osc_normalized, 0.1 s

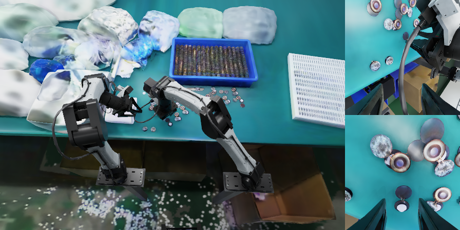R 293 94 37, -1 -1 -100, 64 -77 0, 41. L 262 227 125, -1 -71 -71, 0 -71 71, 49. Camera -176 34 906, 48 3 -88, 5 -100 -1

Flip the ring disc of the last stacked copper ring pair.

[-0.009, -0.010, -0.073, -0.001, 0.003, -0.067, 0.17, 0.000, 0.000, 0.000, 0.000, 0.000, 0.000, 0.01]
